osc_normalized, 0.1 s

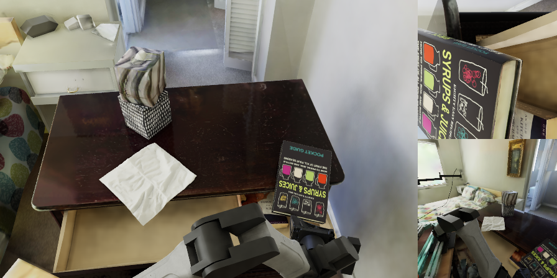R 431 -292 8, 89 19 -41, -40 -9 -91, 8. Camera -102 -276 860, 62 26 -74, 39 -92 0

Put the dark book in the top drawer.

[0.000, 0.000, 0.000, 0.000, 0.000, 0.000, 0.78]
